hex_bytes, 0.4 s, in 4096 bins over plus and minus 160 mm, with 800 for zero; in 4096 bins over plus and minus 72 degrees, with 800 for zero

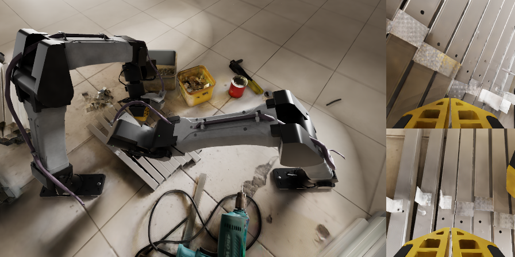R -195 479 213, -55 71 44, 61 -1 79, 0. L -191 500 309, 8 81 -58, -19 -56 -80, 0. Camera 559, 1 88 47, 100 -1 0

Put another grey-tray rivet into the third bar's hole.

8197C987780B83F7FFFFF800800800800800800FFF
